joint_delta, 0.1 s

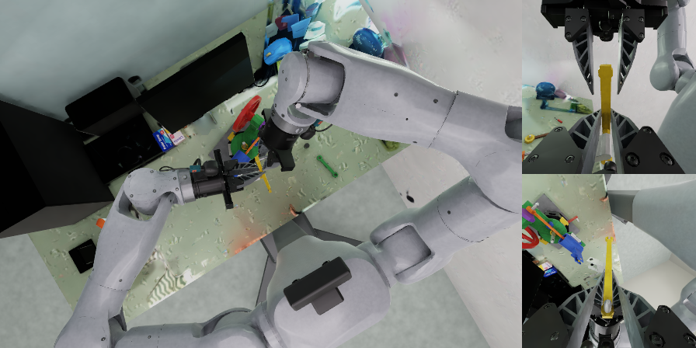R joints 70 -63 -61 -106 -72 -38 -66, 294 -29 445, -26 51 -82, -89 20 41, 27. L joints -1 -28 10 -112 -92 16 -55, 279 -15 407, -29 -94 -17, -89 21 40, 11. Camera 247 5 1154, 4 -2 -100, -50 -87 0

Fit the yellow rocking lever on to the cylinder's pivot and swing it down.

R501491495495508506506501 L500500500500500500500489
